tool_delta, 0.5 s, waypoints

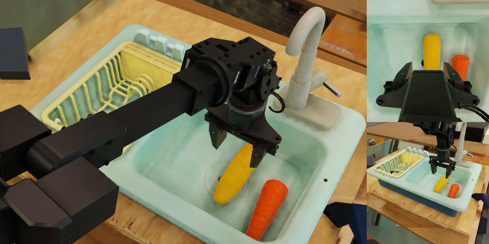R 71 489 355, 1 100 4, 83 1 -55, 49. Camera 556, 0 78 63, 100 0 0

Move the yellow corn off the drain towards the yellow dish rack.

R498505546500500500498
